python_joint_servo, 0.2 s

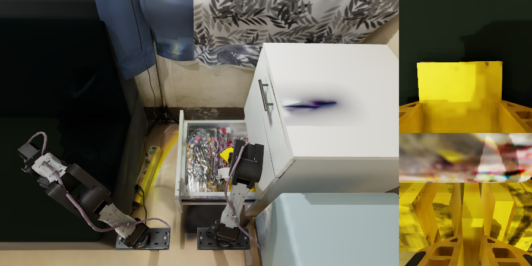R joints -14 121 51 -18 9 -104, 288 -260 230, -1 -16 -99, 100 0 -1, 12. L joints 57 106 81 -46 -4 -12, 217 516 426, 11 31 -95, 94 -34 0, 59. Camera -117 -44 1299, 54 -2 -84, 0 -100 2
right.servo_j([-0.251, 2.117, 0.892, -0.322, 0.165, -1.824])
right.gripper.move(0.012)
left.servo_j([0.992, 1.858, 1.413, -0.807, -0.067, -0.216])
left.gripper.move(0.059)

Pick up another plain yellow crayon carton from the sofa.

right.servo_j([-0.260, 2.074, 0.860, -0.310, 0.158, -1.834])
right.gripper.move(0.000)
left.servo_j([0.982, 1.807, 1.466, -0.874, -0.069, -0.227])
left.gripper.move(0.047)
